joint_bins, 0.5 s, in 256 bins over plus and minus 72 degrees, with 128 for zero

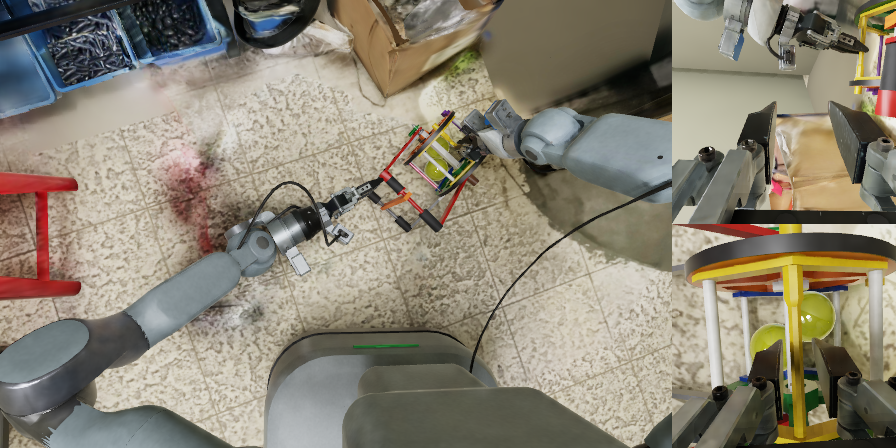R joints 37 68 -128 79 109 -14 -9, 535 -195 188, 19 18 -97, 75 -67 2, 20. L joints 20 -28 67 -98 39 -9 -37, 412 45 335, 48 -87 -8, -12 3 -99, 34. Camera 293 200 1105, 5 -9 -100, -1 -100 9

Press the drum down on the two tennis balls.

126 128 128 126 128 129 128 0 128 128 128 128 128 128 128 86
